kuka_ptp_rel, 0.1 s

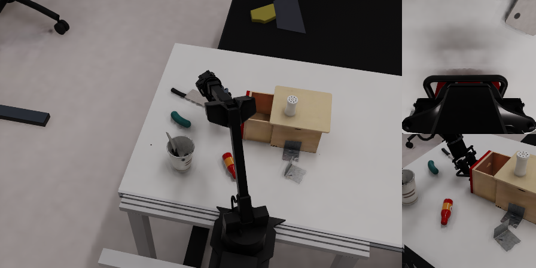R joints 24 36 -6 -24 73 -56, 380 96 45, 1 -44 -90, 100 1 1, 31. Camera -529 -17 1118, 60 13 -79, 21 -98 -1

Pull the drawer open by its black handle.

PTP_REL {A1 0.49, A2 0.59, A3 -1.10, A4 0.19, A5 0.60, A6 0.16}
GRIP(30.0)
